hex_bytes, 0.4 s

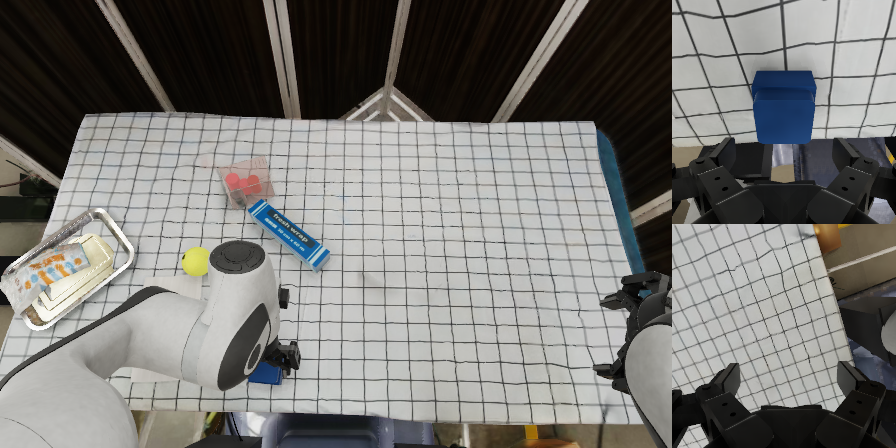R 373 542 49, 0 100 0, -34 0 -94, 85. L -138 764 10, -4 92 -40, 99 0 -10, 85. Camera 849, 0 93 37, 100 0 0

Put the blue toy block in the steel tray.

80080080080080080000480C7FD814800800800011
